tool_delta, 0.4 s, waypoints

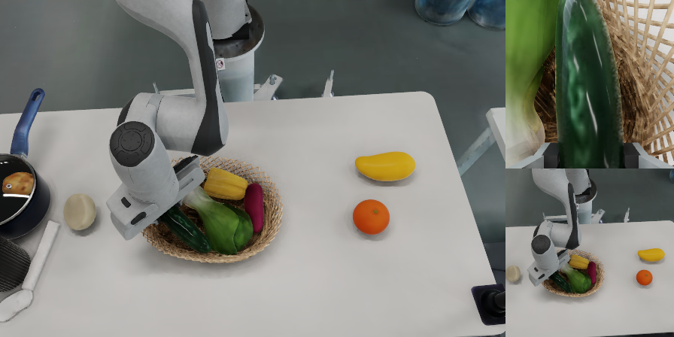R -184 821 329, 0 100 1, -73 1 -68, 41. Camera 874, 0 89 46, 100 0 0

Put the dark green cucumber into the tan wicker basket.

R503505502499500500495
